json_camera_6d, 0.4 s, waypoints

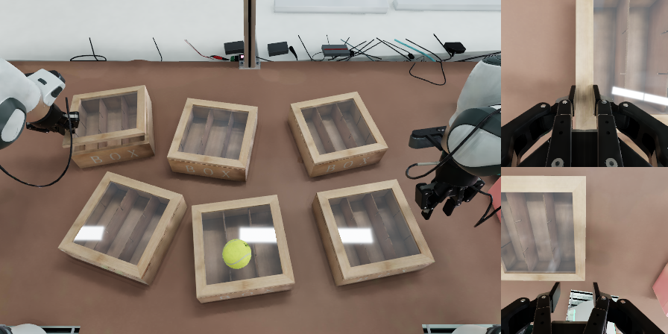R 422 103 737, 5 75 66, 99 -14 8, 50. L -532 -107 943, -8 22 97, 98 -17 11, 25. Camera 881, 0 -51 -86
{"right": {"position": [0.422, 0.103, 0.737], "rotation": [-0.155, -0.644, 0.749, 0.987, -0.140, 0.084], "gripper": 0.050}, "left": {"position": [-0.532, -0.107, 0.943], "rotation": [-0.189, -0.961, 0.204, 0.979, -0.168, 0.115], "gripper": 0.025}}

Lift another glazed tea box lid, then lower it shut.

{"right": {"position": [0.422, 0.103, 0.737], "rotation": [-0.155, -0.644, 0.749, 0.987, -0.140, 0.084], "gripper": 0.050}, "left": {"position": [-0.537, -0.160, 0.907], "rotation": [-0.197, -0.927, 0.319, 0.979, -0.169, 0.111], "gripper": 0.000}}
